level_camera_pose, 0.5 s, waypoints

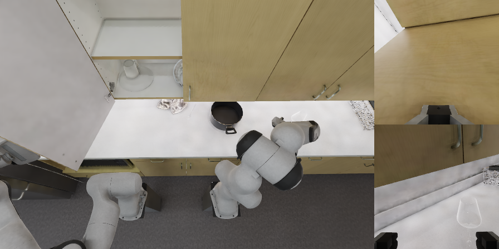R 625 938 526, 42 36 83, 86 15 -49, 78. L -590 660 283, 79 22 57, 21 -97 9, 0. Camera 1230, 0 88 48, 100 -1 0
R656734381542536583586515451078 L352665321579522557521403509000

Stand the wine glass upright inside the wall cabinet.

R691750391550529582585501448078 L352665321579522557521403510000
